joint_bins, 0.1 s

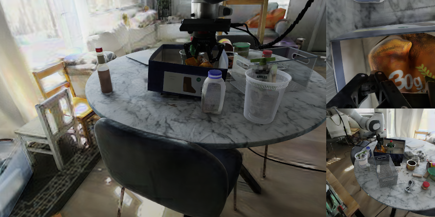R joints -10 29 4 -105 -3 134 65, 639 -64 97, -3 0 -100, 93 36 -3, 46. Camera 284 565 358, 57 -65 -51, -76 -64 -3

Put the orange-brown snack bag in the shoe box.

128 130 128 128 128 130 128 17
